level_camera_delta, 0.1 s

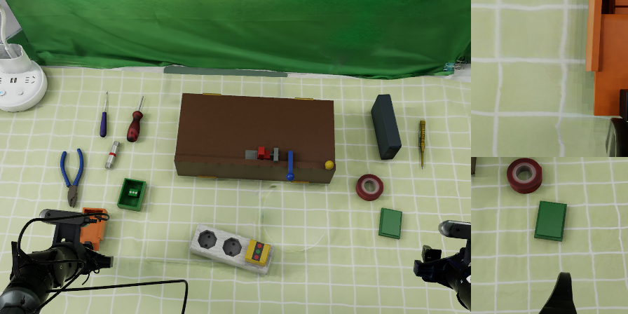R 355 849 212, 4 82 58, 100 0 -7, 59. L -295 987 244, 3 94 34, 100 0 -7, 11. Camera 1027, 0 91 42, 100 0 0

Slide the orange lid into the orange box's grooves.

R500500500500500500501 L501509497499499499493
